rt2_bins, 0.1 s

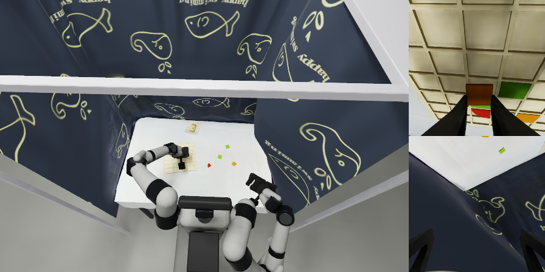R 195 -261 319, 75 -2 -66, 33 88 35, 89. L 472 163 22, 31 -7 -95, -11 99 -11, 24. Camera -189 -9 1337, 53 2 -85, 3 -100 -1

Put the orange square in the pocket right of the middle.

0 128 128 128 128 128 128 2 127 130 128 128 128 128 204
